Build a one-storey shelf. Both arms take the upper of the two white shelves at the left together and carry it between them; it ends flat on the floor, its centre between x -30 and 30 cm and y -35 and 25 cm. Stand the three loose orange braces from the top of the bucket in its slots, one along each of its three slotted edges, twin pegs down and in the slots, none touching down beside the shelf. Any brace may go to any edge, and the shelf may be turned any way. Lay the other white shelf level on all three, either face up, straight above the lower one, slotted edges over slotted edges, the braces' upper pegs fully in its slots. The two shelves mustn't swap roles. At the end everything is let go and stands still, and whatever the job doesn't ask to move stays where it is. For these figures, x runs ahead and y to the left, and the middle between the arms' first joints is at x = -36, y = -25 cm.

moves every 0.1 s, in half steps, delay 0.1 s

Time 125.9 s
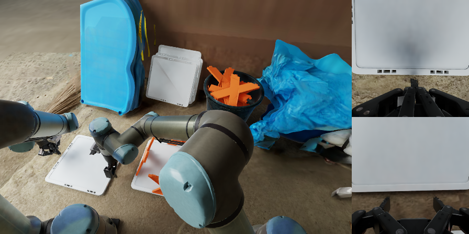C548 R436712358499600500528500596087 L355710378500600500476500403000

R508466499500522500500 L498488502
R506472499500516500500 L498490502
R506472499500516500465 L498494500
R506472501500518500465 L498496500
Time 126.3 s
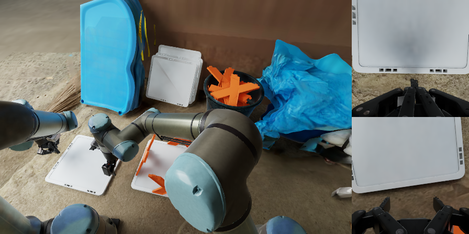C548 R437707358500600500538500592087 L355709378500600500476500403000

R508466501500522500466
R506466501500520500483
R506470501500516500500
R504470500500516500500
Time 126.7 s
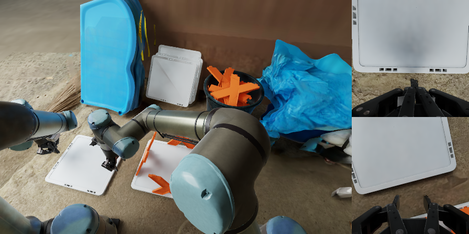C548 R438701358500600500549500587052 L354708378500600500476500403000

R506468501500518500500
R504464500500520500500
R506464501500520500500
R504472500500516500500
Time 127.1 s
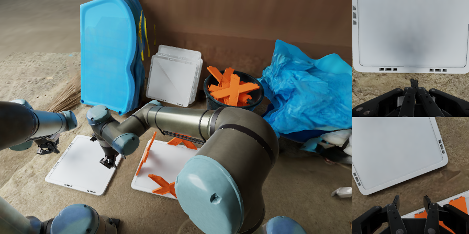C548 R440696358500600500559500581052 L354708378500600500476500403000

R506470501500518502500
R504470500500518502500
R506464499500522500500
R506468499500520500500
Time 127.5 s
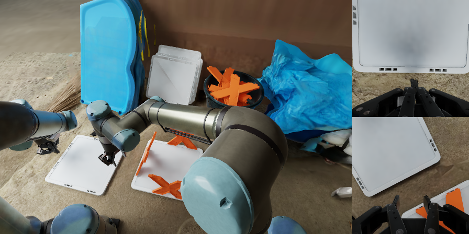C548 R441691358500600499568501574052 L354708378500600500476500403000

R506470501500516500500
R506470501500516500500
R506470499500518500500
R506464499502522500500
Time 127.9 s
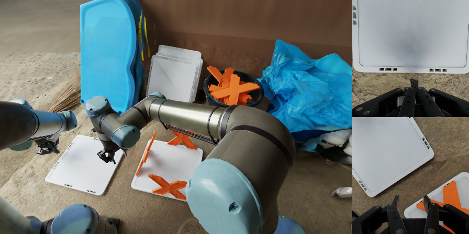C548 R442686357500600499576500565052 L354708378500600500476500403000

R508466499502520500500
R506472499500516500500
R506472501500516500500
R508470501500518500500
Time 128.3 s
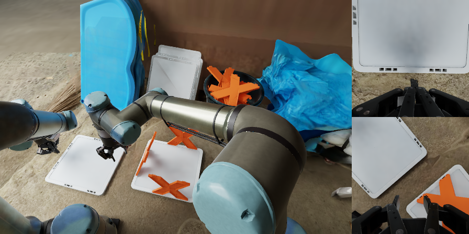C548 R443681357500600500582500557052 L354708378500600500476500403000

R510466499500520500500
R510466499500520502500
R508472501500516502500
R510472499500516500500
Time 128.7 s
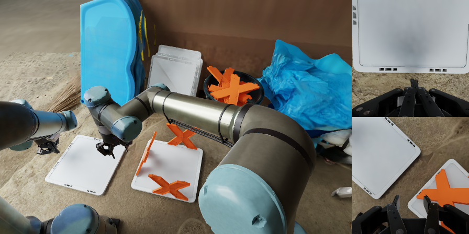C548 R445675357499600500589501546052 L354708378500600500476500403000

R512474497500518500500
R514468498500522500500
R514468500500522500500
R512476497500516500500
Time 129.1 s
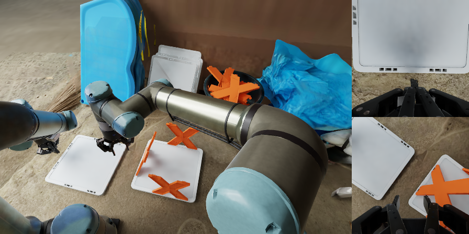C548 R448671357500600499593500536052 L354708378500600500476500403000

R514476500502516500500
R520478498502516500500
R526476499500520500500
R527476497500520500500
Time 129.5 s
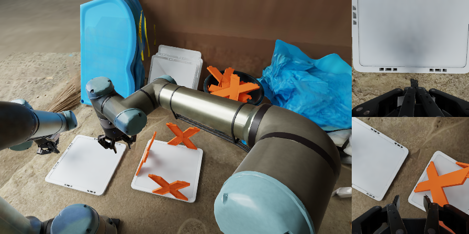C548 R451666356500600500597500526052 L354708378500600500476500403000

R521482496500518500500
R523488496500518500500
R527492497500518500500
R533492496500520500500
